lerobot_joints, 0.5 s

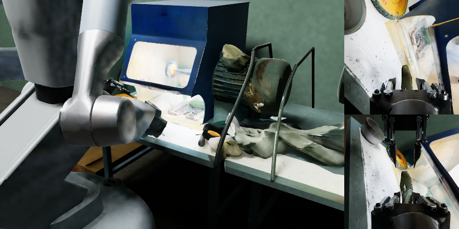R joints -92 72 11 106 -55 17 -4, 331 -1 59, 72 63 -29, 56 -27 78, 26. L joints 95 -72 -19 -126 -98 14 -33, 328 70 83, 66 -45 -61, 52 -32 79, 45. Camera -551 -756 516, 76 54 -38, 58 -82 0
{"right_j1.pos": -92.1, "right_j2.pos": 71.5, "right_j3.pos": 11.4, "right_j4.pos": 105.7, "right_j5.pos": -55.4, "right_j6.pos": 16.5, "right_j7.pos": -3.8, "right_grip.pos": 25, "left_j1.pos": 95.3, "left_j2.pos": -71.9, "left_j3.pos": -18.9, "left_j4.pos": -125.9, "left_j5.pos": -97.8, "left_j6.pos": 13.6, "left_j7.pos": -33.2, "left_grip.pos": 43}

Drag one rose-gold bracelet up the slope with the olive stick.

{"right_j1.pos": -91.2, "right_j2.pos": 70.5, "right_j3.pos": 9.3, "right_j4.pos": 105.1, "right_j5.pos": -56.1, "right_j6.pos": 15.2, "right_j7.pos": -1.3, "right_grip.pos": 0, "left_j1.pos": 95.3, "left_j2.pos": -71.9, "left_j3.pos": -18.9, "left_j4.pos": -125.9, "left_j5.pos": -97.8, "left_j6.pos": 13.6, "left_j7.pos": -33.2, "left_grip.pos": 42}
